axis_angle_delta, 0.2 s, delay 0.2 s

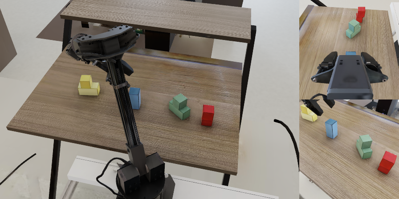R 284 112 102, 11 -77 -63, -99 -12 -2, 50. Camera -321 -91 646, 69 16 -70, 22 -97 0

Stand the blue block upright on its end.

position: -0.2 0.3 1.9; rotation: 0.75 0.61 -0.26 1.6; gripper: 5.1
